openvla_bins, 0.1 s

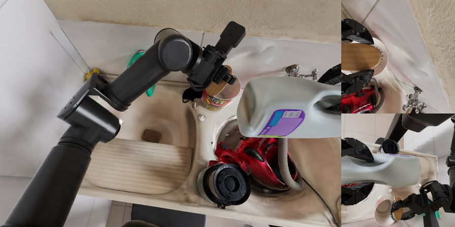R 340 -35 344, -49 42 76, 7 -85 52, 55. L 206 -154 613, 52 -13 85, 70 63 -33, 63. Camera 757, 0 -41 -91

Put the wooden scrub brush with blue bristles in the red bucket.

128 128 128 128 128 128 36 138 127 141 132 132 127 98
